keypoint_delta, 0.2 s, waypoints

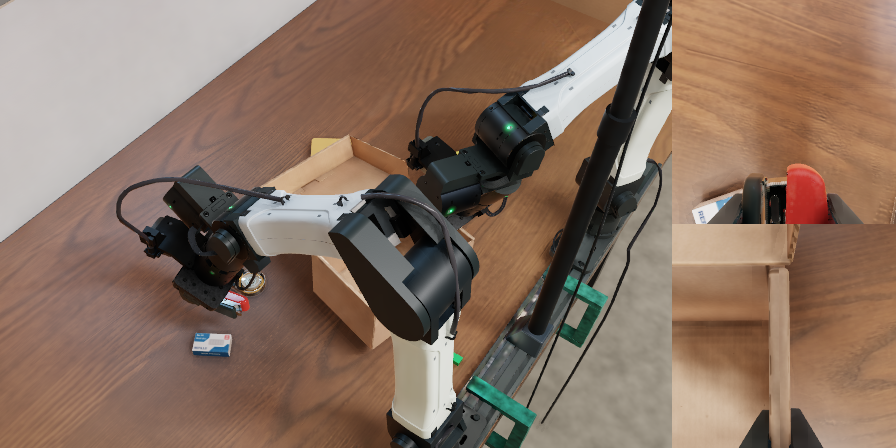R 144 837 692, -33 87 37, 76 2 65, 6. L -202 869 580, -44 88 18, 39 1 92, 28. Camera 956, 0 78 63, 100 0 0

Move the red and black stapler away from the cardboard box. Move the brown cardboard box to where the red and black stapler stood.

R458495529512501512505500503 L500500500489500474511500526
